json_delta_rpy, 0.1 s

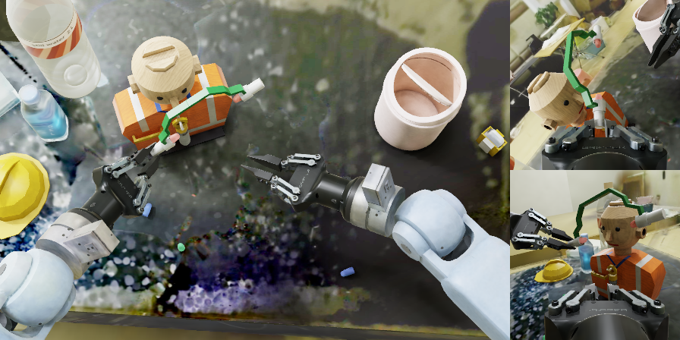R 502 -42 187, 57 76 -32, 77 -63 -11, 18. L 545 100 210, 69 -58 -44, -71 -41 -57, 15. Camera 160 19 1231, 30 -6 -95, -19 -98 0

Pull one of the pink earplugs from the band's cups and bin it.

{"right": {"position": {"x": -11.2, "y": 0.2, "z": -12.2}, "rotation": {"roll": 4.4, "pitch": 4.0, "yaw": -3.2}}, "left": {"position": {"x": -17.2, "y": -14.5, "z": -17.3}, "rotation": {"roll": -4.6, "pitch": 1.2, "yaw": 1.5}, "grip": 0.00}}
